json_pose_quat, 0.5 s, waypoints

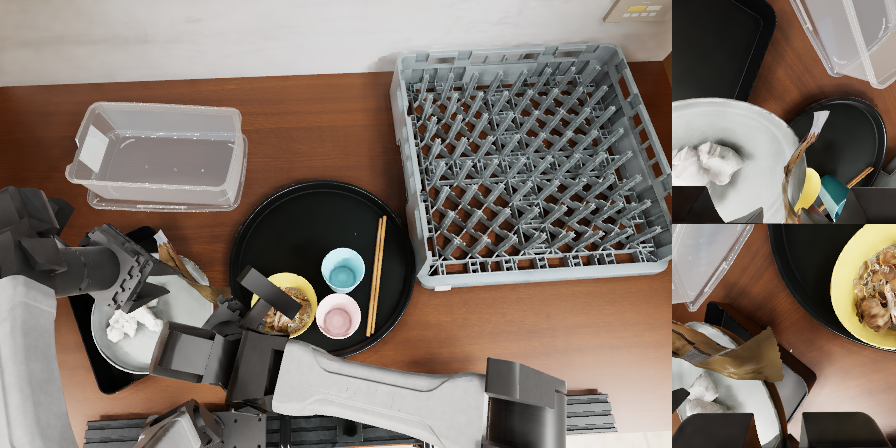R 133 231 147, 42 41 -81, -47 -67 -58, 5. L 223 265 196, 31 -22 -92, 72 -58 38, 32. Camera 69 22 794, 36 -2 -93, -5 -100 0
{"right": {"position": [0.133, 0.231, 0.147], "rotation": [0.273, -0.902, 0.304, -0.140], "gripper": 0.005}, "left": {"position": [0.223, 0.265, 0.196], "rotation": [0.170, 0.883, 0.427, 0.093], "gripper": 0.032}}

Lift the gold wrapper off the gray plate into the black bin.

{"right": {"gripper": 0.000}, "left": {"position": [0.235, 0.257, 0.166], "rotation": [0.166, 0.885, 0.425, 0.092], "gripper": 0.030}}
